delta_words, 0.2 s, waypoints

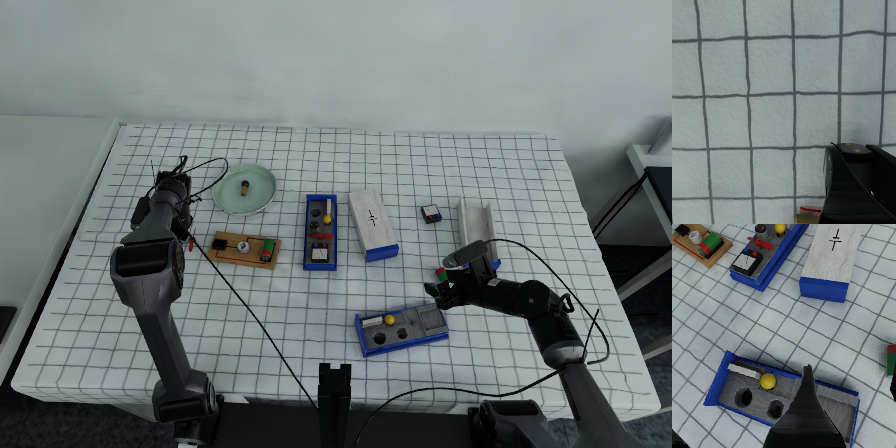R 220 756 365, -46 72 51, 84 16 52, 56. L -388 879 542, -24 97 1, 5 0 100, 19. Camera 928, 1 83 56, 100 -1 0

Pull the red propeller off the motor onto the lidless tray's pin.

R left 31 up 2 away 9 tipnear 7 tipleft 1 close 13 L right 36 up 25 near 12 tipaway 2 ccw 1 tipright 5 close 7
